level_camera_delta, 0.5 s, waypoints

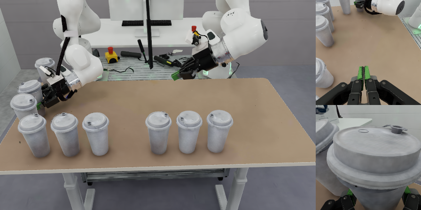R -538 668 937, -79 26 -56, -58 0 81, 69. L 64 505 885, -81 57 11, 14 0 99, 0. Camera 729, 0 58 81, 100 0 0

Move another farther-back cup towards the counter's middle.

R511478502500500500460 L500500500500500500501
